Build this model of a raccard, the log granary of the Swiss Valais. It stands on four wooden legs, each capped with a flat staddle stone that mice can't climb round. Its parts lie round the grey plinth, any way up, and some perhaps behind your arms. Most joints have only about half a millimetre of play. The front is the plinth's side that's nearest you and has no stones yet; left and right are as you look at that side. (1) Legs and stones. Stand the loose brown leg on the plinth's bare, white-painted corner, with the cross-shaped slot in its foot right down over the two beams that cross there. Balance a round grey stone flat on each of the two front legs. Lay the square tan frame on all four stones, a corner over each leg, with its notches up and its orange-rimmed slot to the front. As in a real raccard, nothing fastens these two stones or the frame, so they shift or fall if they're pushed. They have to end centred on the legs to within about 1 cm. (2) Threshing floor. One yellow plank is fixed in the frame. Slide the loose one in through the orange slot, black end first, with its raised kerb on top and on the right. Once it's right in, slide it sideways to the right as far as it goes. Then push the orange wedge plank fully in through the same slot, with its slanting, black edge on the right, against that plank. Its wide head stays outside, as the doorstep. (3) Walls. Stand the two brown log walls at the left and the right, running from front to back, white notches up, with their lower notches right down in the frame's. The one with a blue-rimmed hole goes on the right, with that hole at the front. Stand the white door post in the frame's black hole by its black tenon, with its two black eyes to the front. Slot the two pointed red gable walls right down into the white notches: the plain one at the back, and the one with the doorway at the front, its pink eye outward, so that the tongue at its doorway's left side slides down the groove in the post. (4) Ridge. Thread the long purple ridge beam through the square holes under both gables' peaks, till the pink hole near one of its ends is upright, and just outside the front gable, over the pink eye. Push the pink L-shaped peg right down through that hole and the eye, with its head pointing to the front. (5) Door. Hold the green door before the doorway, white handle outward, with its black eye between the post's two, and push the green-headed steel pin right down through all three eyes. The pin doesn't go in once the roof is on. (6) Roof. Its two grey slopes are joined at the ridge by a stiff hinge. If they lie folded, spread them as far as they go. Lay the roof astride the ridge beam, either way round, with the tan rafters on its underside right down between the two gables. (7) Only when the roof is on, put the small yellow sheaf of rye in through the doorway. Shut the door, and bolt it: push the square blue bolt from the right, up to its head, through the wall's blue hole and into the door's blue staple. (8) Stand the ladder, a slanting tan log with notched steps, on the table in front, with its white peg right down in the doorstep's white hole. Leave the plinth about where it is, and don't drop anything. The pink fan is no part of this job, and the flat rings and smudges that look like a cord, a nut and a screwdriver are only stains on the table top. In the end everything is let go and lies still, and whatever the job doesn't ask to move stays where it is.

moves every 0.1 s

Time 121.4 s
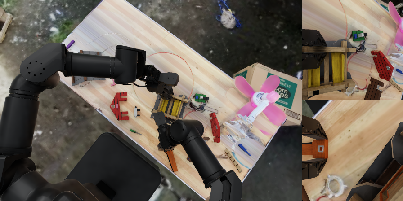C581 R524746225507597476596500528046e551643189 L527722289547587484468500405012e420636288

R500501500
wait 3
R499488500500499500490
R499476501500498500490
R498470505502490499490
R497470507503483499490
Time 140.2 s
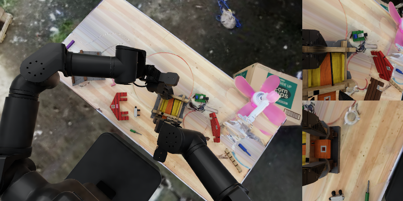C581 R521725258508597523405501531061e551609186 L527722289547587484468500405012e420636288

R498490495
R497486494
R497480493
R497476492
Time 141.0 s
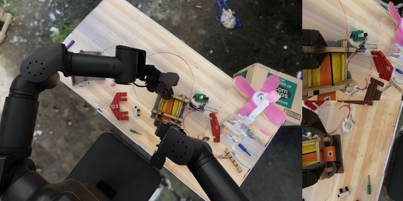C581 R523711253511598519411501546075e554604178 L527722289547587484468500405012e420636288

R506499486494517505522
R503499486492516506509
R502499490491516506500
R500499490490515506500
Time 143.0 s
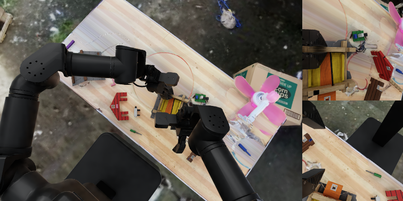C581 R527707235483590460497540591091e552608184 L527722289547587484468500405012e420636288

R520505493502510486500e501490492
R521506493504509486500e503492490
R520507494506508487500
R520506493507508487500
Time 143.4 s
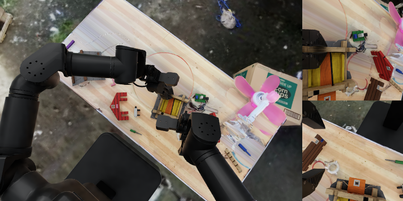C581 R538710233500595470521530593091e552603180 L527722289547587484468500405012e420636288

R522507492507509487500
R521507491507509487500
R521508491507510488500
R521508491507511489500
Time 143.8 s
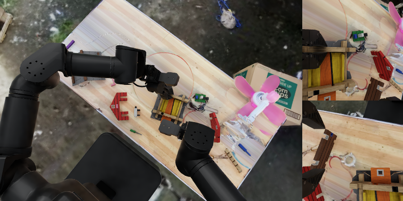C581 R549713232516597481539511591091e553601177 L527722289547587484468500405012e420636288

R520508490507513491500
R517508488506514494500e513516491
R509507491502508498500e510514493
R504509491500509500500
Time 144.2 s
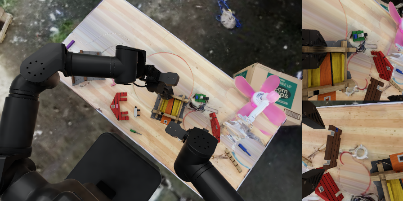C581 R557715228522597485555500584091e557605174 L527722289547587484468500405012e420636288

R507509491500512500500
R506509491500511501500
R502507495500506501500
R499508497
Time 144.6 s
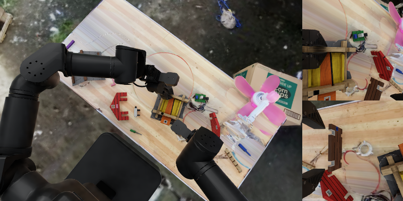C581 R560717226521596484564499577091e558608174 L527722289547587484468500405012e420636288

R499509497
R499510496
R499510496
R499510496
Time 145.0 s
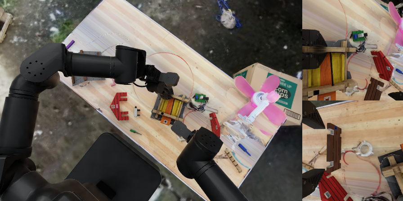C581 R560720226521597484564499577091e559610174 L527722289547587484468500405012e420636288

R500510496499501501500
R499508497
R498506497
R498504497
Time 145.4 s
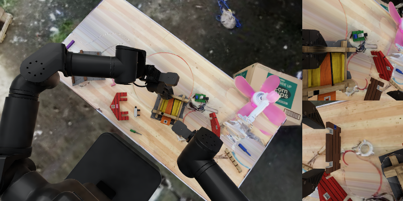C581 R560721226520597484565499576091e559611174 L527722289547587484468500405012e420636288

R498503497
R498503498
R498503498
R497503498
R497503497
R497503497
R497503498
R497503498
R497503497
R497502498
R497502498
R497503497
R497503498
R497502498
R497502497
R497503497
R497503498
R498502498
R498502497
R498503498
R498502498
R497502498
R497502498
R497502498 L500500500500500500527
R497502498 L500500500500500500527
R497502498 L500500500500500500522
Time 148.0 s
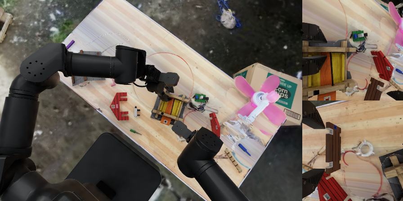C581 R560721225520597483565500576091e559611174 L527722289547587484468500405033e420636288

R498502498 L500500500500500500508
R498502499
R499502499
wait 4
L501496500
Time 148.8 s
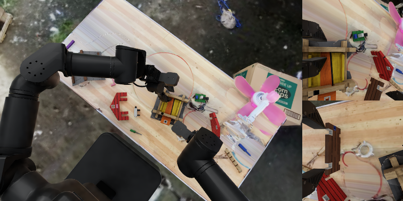C581 R560722225520597483565500576091e559611174 L527722289547587484468500405037e420635288

L502492500
L504483499
L505477497
L507476496
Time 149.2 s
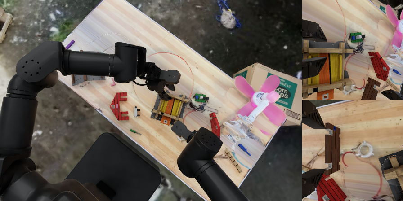C581 R560722225520597483565500576091e559611174 L527716290547587485469500405037e420632287

L506479495
L505481496
L505481496
L499483499503503501540
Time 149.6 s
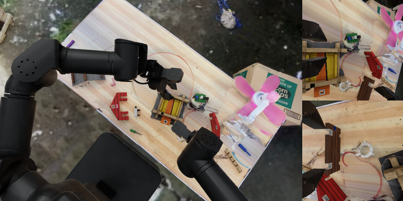C581 R560722225520597483565500576091e559611174 L528709289546587485468501405043e421628287

L493485503505505503540
L483497507509509506540
L475508511512511508525
L473513509512512509514
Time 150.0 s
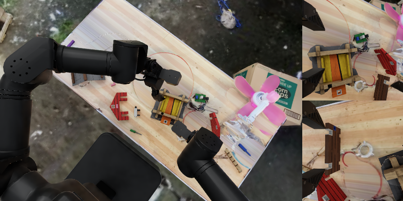C581 R560722225520597483565500576091e559611174 L522709293538592491458509410085e420623287

L476511510511512509506
L478511509512512509500
L478510508512511509500
L478510506511512510500
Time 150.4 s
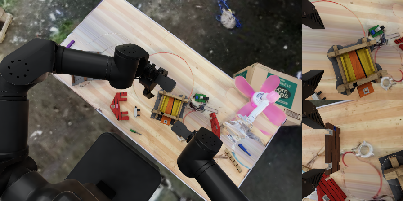C581 R560722225520597483565500576091e559611174 L512713298525597503442517420091e420619286

L479510508512512510500
L480510508512512509500
L480510507512512509500
L480510507512512509500
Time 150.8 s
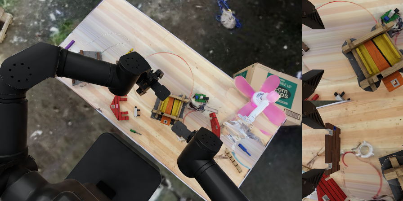C581 R560722225520597483565500576091e559611174 L504717302514597517427522435091e423614284

L479510507512512510500
L479510508512511510500
L479510508511511510500
L479510509512512509500
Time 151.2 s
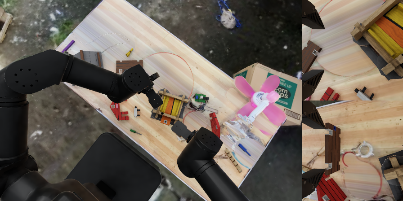C581 R560722225520597483565500576091e559611174 L495722307504594535414521454091e427610281

L479509509512512509500
L478510508512511510500
L478510510512511510500
L477511510512512510500
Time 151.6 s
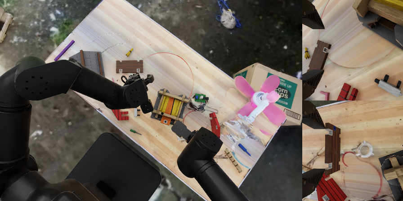C581 R560722225520597483565500576091e559611174 L487725311500586551405516473091e432608278

L476511511512511510500
L474513511512511510500e509507498
L474514511511511509500e507511501
L479513503505506506500
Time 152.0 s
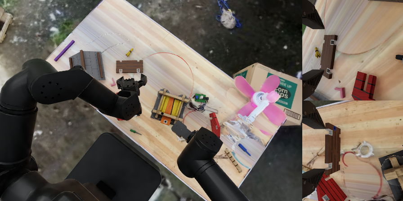C581 R560722225520597483565500576091e559611174 L479729316499577564401508489091e436610277

L486510504504505505500
L489510508506506505500
L486512507505505505500e502514504
L488510505504504504500e497514506
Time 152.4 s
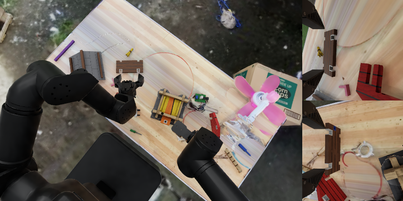C581 R560722225520597483565500576091e559611174 L474732320500571570400502498091e438613277

L490508502502501503500
L494508501
L498506504
L499506505e492509507
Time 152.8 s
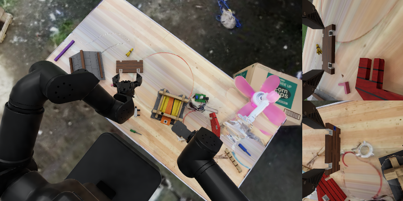C581 R560722225520597483565500576091e559611174 L472735322499570571400500498091e437616278

L500507505e490510508
L498509503
L500506502
L500503501
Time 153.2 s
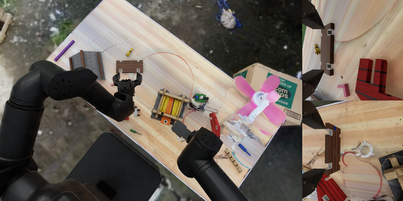C581 R560722225520597483565500576091e559611174 L472737324499570571400500498091e435619280

hold
L499502499
L499502499
hold
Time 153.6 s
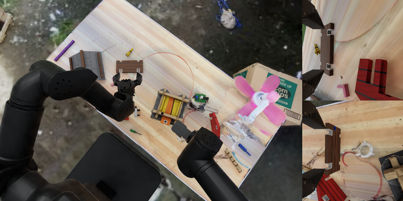C581 R560722225520597483565500576091e559611174 L472737324499570571400500498091e435619280

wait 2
L500508506
L500514513
L498510510
L499508509
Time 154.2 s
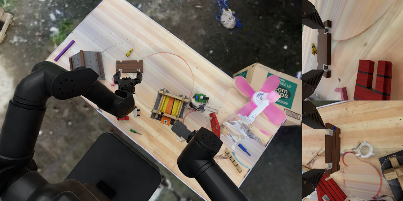C581 R560722225520597483565500576091e559611174 L472741327499570571400500498091e435623281

L501509510e493512506
L499509510e491513506
L498509506
L501506504
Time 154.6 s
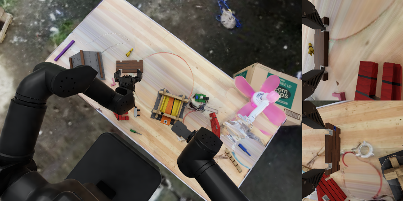C581 R560722225520597483565500576091e559611174 L472744330498570571400500498091e433627283

L501505505
L501505505
L500505505
L500505505e493507504
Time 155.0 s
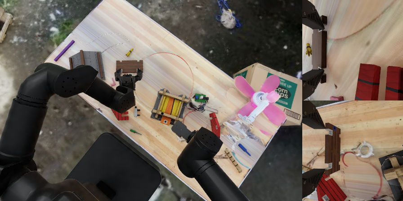C581 R560722225520597483565500576091e559611174 L472746333499570571400500498091e433629283

L500503504e492506504
L499502500
hold
L500501499499500501460
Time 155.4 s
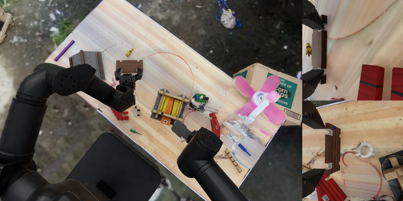C581 R560722225520597483565500576091e559611174 L472747333499570571400500498089e431630284

L500501499499500501460
L500500499500500500460
L500500499500500500460
L500500499500500500460
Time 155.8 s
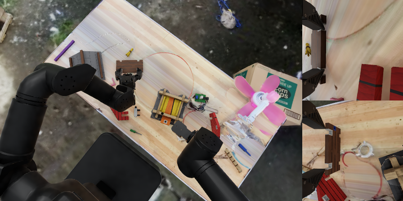C581 R560722225520597483565500576091e559611174 L472747333499571571400500498087e431629284

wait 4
L500490499
L500480500
L506471495496496496490
L512468488491493493490
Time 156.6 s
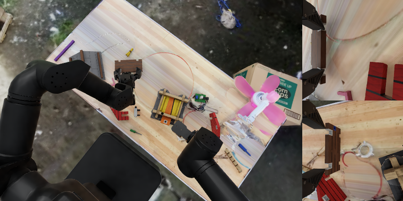C581 R560722225520597483565500576091e559611174 L472740331498574567400502494087e428624284

L520470483488492490490
L522474481488491489490
L521478480487491489490
L521479480487491489490
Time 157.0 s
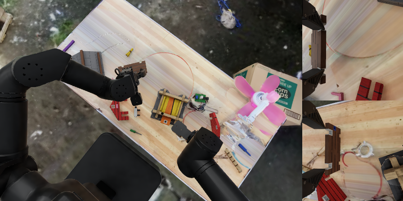C581 R560722225520597483565500576091e559611174 L479732322501586552403514479087e419618286

L520480483487491489490e485492501
L519481484487491489490e486493501
L519480487488491489490
L518481486488490489490
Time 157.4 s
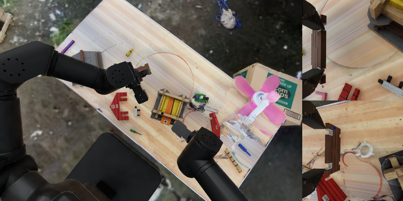C581 R560722225520597483565500576091e559611174 L485726315507593536409521465087e413617287

L518482486488490489490
L517484485487491490490
L516485485487491490490
L516484485487490490490
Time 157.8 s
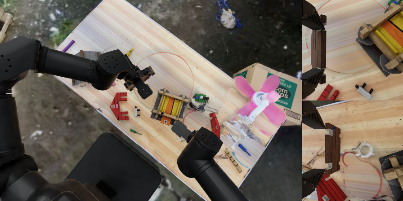C581 R560722225520597483565500576091e559611174 L491719307518597518420525445087e406619288

L516484485487490489490
L516484486488491489490
L515485486487491490490
L516485485487491490490
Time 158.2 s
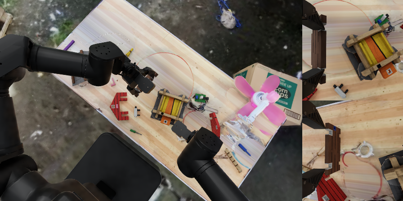C581 R560722225520597483565500576091e559611174 L497714301531595502432523430087e400622288

L516484485487490489490
L516484484487490489490
L516484483487491490490e490504500
L516484482487491490490e491504500
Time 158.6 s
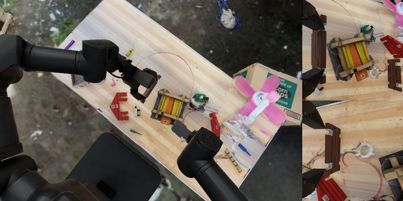C581 R560722225520597483565500576091e559611174 L504708293545588489447517417087e396625289

L517483484488491490490
L517482481487491490490
L518482478488491490490
L517484481489492491490
